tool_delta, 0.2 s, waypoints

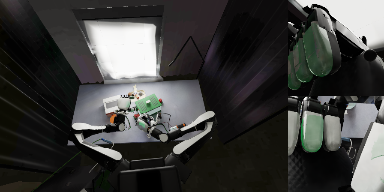R -4 1046 441, 4 90 44, 97 6 -23, 33, tips 47 100 70, 48 42 73, 23 73 8, 36 71 -7, 49 71 -22. L -109 1063 572, 75 49 45, -13 -55 83, 55, tips 25 -113 78, 26 -32 82, 18 -73 13, 35 -70 1, 50 -70 -13. Camera 1280, -2 86 51, 100 2 0

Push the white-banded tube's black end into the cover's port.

R518497496503499506467t500500500l500500500 L500500500500500500505t500500500i500500500m500500500
